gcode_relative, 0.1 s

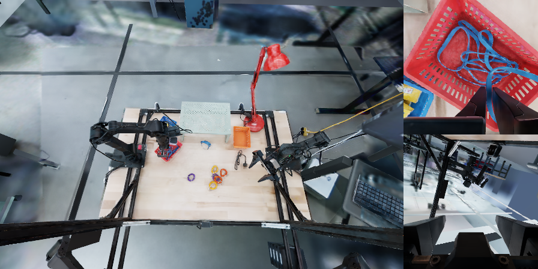R -127 -249 198, -59 81 -2, -76 -56 -32, 79. L 52 249 102, 0 1 -100, -100 0 0, 5. Camera -307 26 1043, 43 0 -90, 1 -100 0

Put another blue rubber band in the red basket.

T2 G91 G1 X1.3 Y0.9 Z-17.0 A-0.1 B0.0 C0.4 S0.0
